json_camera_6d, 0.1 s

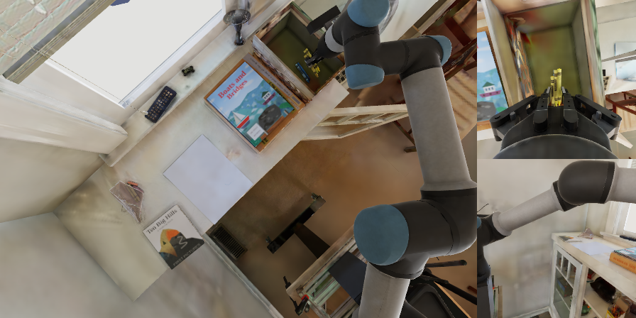R 263 -342 749, -7 -5 100, 83 -56 3, 21. Camera 1227, 0 -6 -100
{"arm": {"position": [0.263, -0.342, 0.749], "rotation": [-0.557, -0.826, -0.086, 0.827, -0.561, 0.032], "gripper": 0.021}}

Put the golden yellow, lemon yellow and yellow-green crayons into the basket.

{"arm": {"position": [0.260, -0.342, 0.795], "rotation": [-0.555, -0.827, -0.085, 0.828, -0.559, 0.034], "gripper": 0.000}}
